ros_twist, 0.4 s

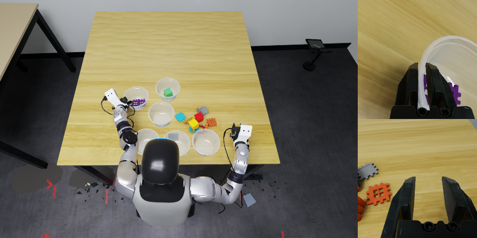R 330 -334 132, 96 -5 -27, -6 -100 -1, 29. L 493 269 78, 85 12 -52, 36 -84 39, 9. Camera -119 -49 1028, 46 1 -89, 4 -100 1

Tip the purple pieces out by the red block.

right_twist: {linear: {x: 0.000, y: 0.000, z: 0.000}, angular: {x: 0.00, y: 0.00, z: 0.00}}
right_gripper: {position: 0.030}
left_twist: {linear: {x: 0.001, y: -0.001, z: 0.028}, angular: {x: 0.00, y: 0.01, z: 0.00}}
left_gripper: {position: 0.004}
